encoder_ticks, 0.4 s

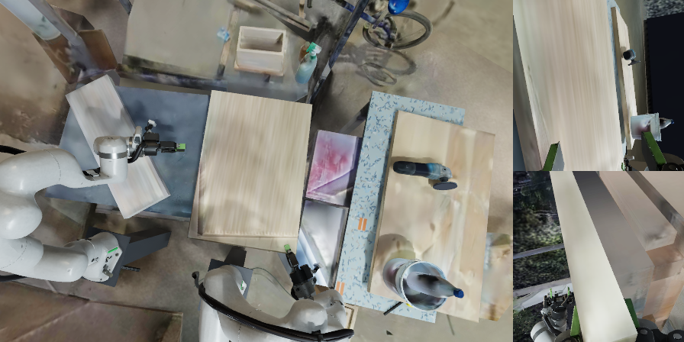R joints -79 42 -8 -134 59 92 -83, 220 -537 16, 79 59 -15, -18 -2 -98, 36. L joints 6 22 -15 -131 -103 123 69, 540 28 140, 28 -91 -30, 4 -31 95, 72. Camera 368 -353 1287, 13 3 -99, 25 -97 0
1149,2520,1959,518,2718,3098,1105,36,2113,2304,1872,553,872,3442,2831,72

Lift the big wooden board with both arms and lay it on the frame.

1158,2483,1955,498,2715,3097,1129,0,2107,2315,1871,561,870,3457,2835,72
